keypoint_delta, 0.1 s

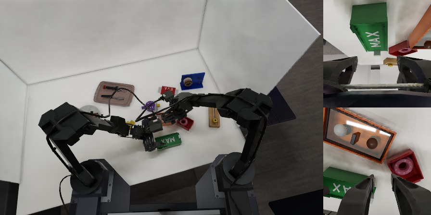R 65 868 385, -1 100 -1, 87 2 50, 26. L -8 851 296, 72 68 11, -15 0 99, 67. Camera 942, -1 88 47, 100 1 0

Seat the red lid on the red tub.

R501499542495499496490501504 L495487531509500493493503482
